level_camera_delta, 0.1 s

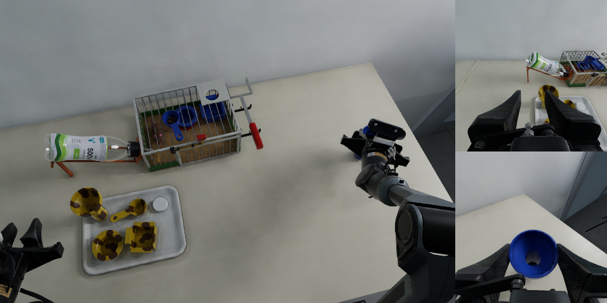R 394 754 444, 35 50 79, 91 0 -41, 71. L -380 603 159, -19 46 87, 98 2 21, 40. Camera 864, 0 88 47, 100 0 0

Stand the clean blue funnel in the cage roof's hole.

R492477505500498502486 L500500500500500500501
